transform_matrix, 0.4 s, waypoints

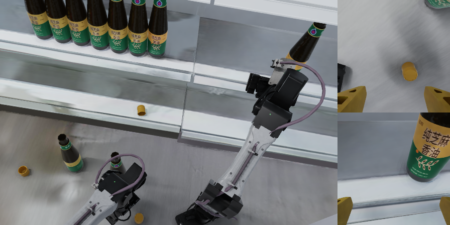R 217 -501 461, 67 -62 -42, -65 -76 8, 94. L 114 46 133, 5 -1 -100, 38 -93 2, 61. Camera -130 81 1108, 46 -30 -84, -41 -91 10
right matrix: 0.369 -0.648 0.666 0.217 -0.220 -0.757 -0.615 -0.501 0.903 0.080 -0.422 0.461; gripper: 0.094
left matrix: 0.925 0.377 0.046 0.114 0.378 -0.926 -0.008 0.046 0.040 0.025 -0.999 0.133; gripper: 0.061

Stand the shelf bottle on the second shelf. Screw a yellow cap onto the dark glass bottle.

right matrix: 0.173 -0.742 0.648 0.209 -0.189 -0.671 -0.717 -0.560 0.967 0.002 -0.256 0.500
left matrix: 0.850 0.526 -0.007 0.080 0.526 -0.850 0.015 -0.001 0.002 -0.017 -1.000 0.091; gripper: 0.060
